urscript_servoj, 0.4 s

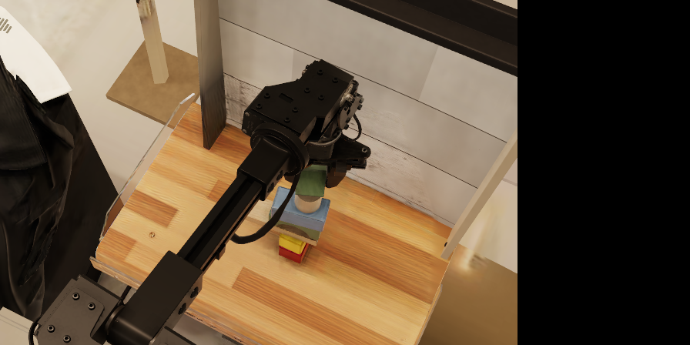R joints -6 4 5 2 80 -27, 314 -35 200, 2 2 -100, -34 94 1, 29. Camera -4 -128 874, 39 19 -90, 43 -90 0
servoj([-0.0994, 0.0627, 0.0898, 0.0314, 1.4039, -0.4790])
rq_move(114)

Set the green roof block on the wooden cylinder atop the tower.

servoj([-0.1034, 0.0666, 0.1088, 0.0250, 1.3884, -0.4868])
rq_move(140)
